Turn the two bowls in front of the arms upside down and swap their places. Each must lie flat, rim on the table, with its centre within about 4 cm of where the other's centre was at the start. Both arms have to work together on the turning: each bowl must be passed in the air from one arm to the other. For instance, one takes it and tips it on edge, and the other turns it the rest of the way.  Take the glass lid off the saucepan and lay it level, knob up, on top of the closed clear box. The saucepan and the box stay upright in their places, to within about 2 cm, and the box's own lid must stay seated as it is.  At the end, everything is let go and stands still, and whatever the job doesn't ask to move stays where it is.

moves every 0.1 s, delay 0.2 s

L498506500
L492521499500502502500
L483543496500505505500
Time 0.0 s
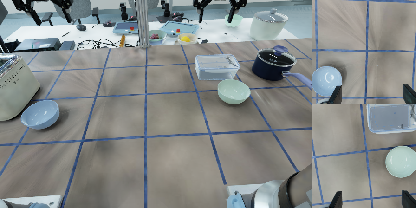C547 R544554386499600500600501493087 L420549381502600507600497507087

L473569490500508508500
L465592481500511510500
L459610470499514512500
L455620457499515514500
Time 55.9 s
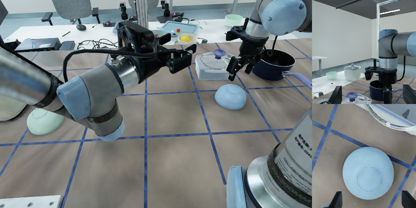C547 R580605382500600500589500546087 L517551358576495565565499424087

R500498500
hold
hold
hold
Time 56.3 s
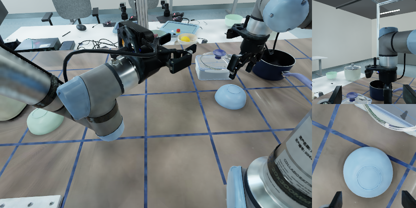C547 R580603382500600500589500546087 L517551358576495565565499424087

hold
hold
hold
hold
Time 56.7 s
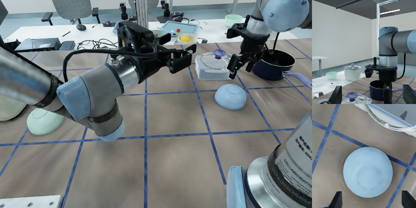C547 R580603382500600500589500546087 L517551358576495565565499424087

hold
hold
hold
hold
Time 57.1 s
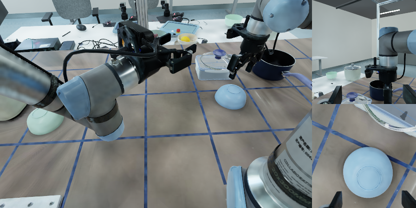C547 R580604382500600500589500546087 L517551358576495565565499424087

hold
hold
hold
hold
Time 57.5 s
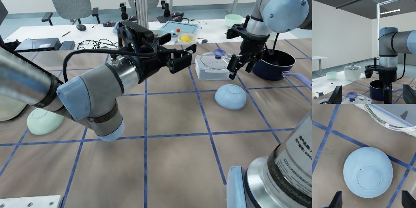C547 R580604382500600500589500546087 L517551358576495565565499424087

done
